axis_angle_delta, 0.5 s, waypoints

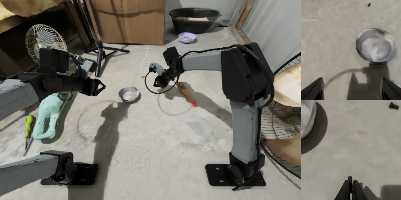R 442 -23 58, 27 55 -79, 87 -49 -5, 6. L 319 243 173, 69 -28 -67, -38 -93 -1, 62. Camera -80 -1 545, 64 1 -77, 1 -100 -1

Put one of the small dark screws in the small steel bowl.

right position: -4.4 12.1 2.3; rotation: -0.59 -0.41 -0.69 4.8; gripper: 0.0
left position: 0.0 0.0 0.0; gripper: 6.2
